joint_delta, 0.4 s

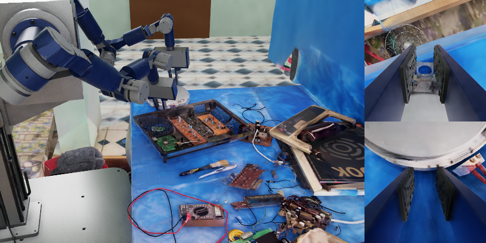R joints -52 130 54 -34 4 58 -13, 380 240 24, 23 44 -87, 89 -46 0, 24. L joints -115 -77 109 -95 -14 110 -83, 485 451 35, 12 9 -99, 90 -44 7, 18. Camera 120 -1101 704, 22 85 -48, 97 -25 1

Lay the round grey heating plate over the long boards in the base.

R486486478427512542503499 L485501493491483524503482
